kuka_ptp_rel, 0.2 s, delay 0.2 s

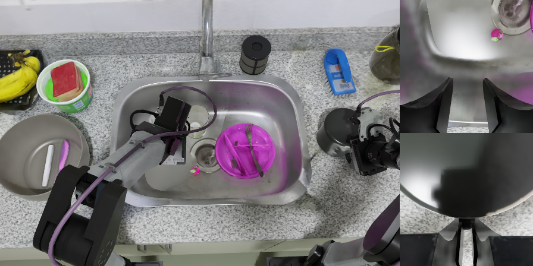R joints -37 92 52 -34 -22 -51, 263 -382 199, 43 14 -89, 29 -96 0, 8. L joints -24 98 55 -28 -8 -20, 301 111 180, 35 1 -94, -5 -100 -2, 41. Camera -4 37 1024, 41 -1 -91, -3 -100 0

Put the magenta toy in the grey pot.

R: GRIP(0.0)
L: PTP_REL {A1 -1.35, A2 3.19, A3 -0.30, A4 3.44, A5 -0.62, A6 -1.27}
L: GRIP(41.1)
